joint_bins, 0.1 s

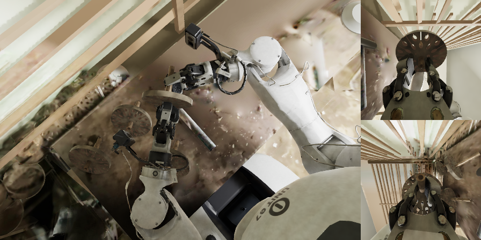R joints -78 -92 96 -102 -4 16 68, 458 -46 216, 49 87 0, 0 0 -100, 15. L joints 95 -97 -82 -111 5 6 -46, 411 -2 210, 63 -78 4, -2 3 100, 27. Camera 255 58 849, 17 -10 -98, -68 -73 -5

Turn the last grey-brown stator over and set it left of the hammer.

128 128 128 128 128 128 128 0 128 129 129 127 127 130 129 0
